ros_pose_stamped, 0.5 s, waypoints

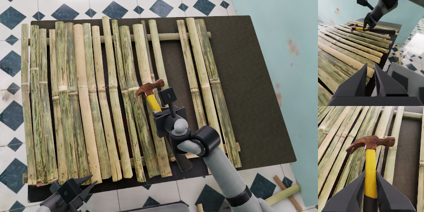R 490 -67 69, 63 26 -74, 32 -94 -6, 26. L 300 152 94, 50 -77 -39, -84 -54 -1, 18. Camera 229 98 870, 33 -20 -92, -13 -98 16
right_pose: {position: {x: 0.4897, y: -0.0668, z: 0.0689}, orientation: {x: -0.921, y: -0.142, z: -0.353, w: 0.086}}
right_gripper: {position: 0.0256}
left_pose: {position: {x: 0.2997, y: 0.1524, z: 0.0944}, orientation: {x: 0.731, y: -0.401, z: 0.486, w: 0.262}}
left_gripper: {position: 0.0181}

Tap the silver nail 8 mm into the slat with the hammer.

right_pose: {position: {x: 0.5035, y: -0.0709, z: 0.0410}, orientation: {x: -0.915, y: -0.143, z: -0.372, w: 0.058}}
right_gripper: {position: 0.0000}
left_pose: {position: {x: 0.3005, y: 0.1516, z: 0.0966}, orientation: {x: 0.730, y: -0.398, z: 0.489, w: 0.264}}
left_gripper: {position: 0.0200}
